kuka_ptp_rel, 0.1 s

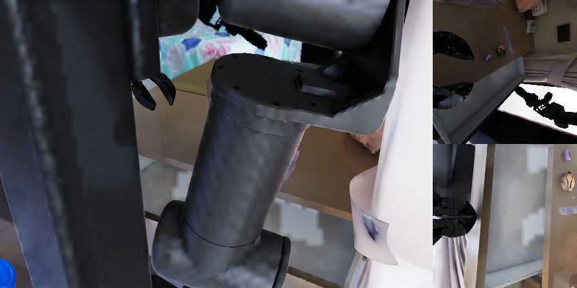R joints 61 -29 27 -76 -13 -38 -19, -71 -247 70, 63 12 -77, 19 -98 0, 0. L joints 9 63 -35 -99 12 -25 -58, 169 160 222, -25 -81 -52, -96 29 0, 45. Camera -518 -497 604, 72 51 -47, 58 -82 0

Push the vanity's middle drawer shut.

R: PTP_REL {A1 -1.14, A2 0.10, A3 -0.02, A4 0.06, A5 -0.02, A6 -0.15, A7 0.25}
L: GRIP(46.3)
